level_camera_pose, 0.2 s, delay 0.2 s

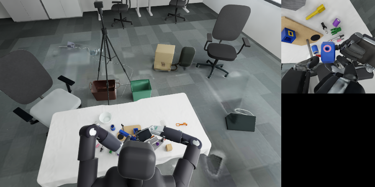R -36 980 372, -71 69 14, -50 -35 -79, 38, tips 17 11 127, 21 78 147, 6 38 86, -11 34 83, -29 33 81. L -71 997 387, 50 34 79, -15 94 -31, 25, tips -34 11 128, -33 69 145, -11 34 84, 6 36 82, 22 39 80. Camera 1186, 0 78 63, 100 0 0
R491745343429569514450465421038t500500500i500500500m500500500r500500500l500500500 L482749347550534579485594469025t500500500i500500500m500500500r500500500l500500500

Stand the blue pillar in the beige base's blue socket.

R492744343430570514450466421046t500501500i500499500 L482749347550534580485594469000i500499500
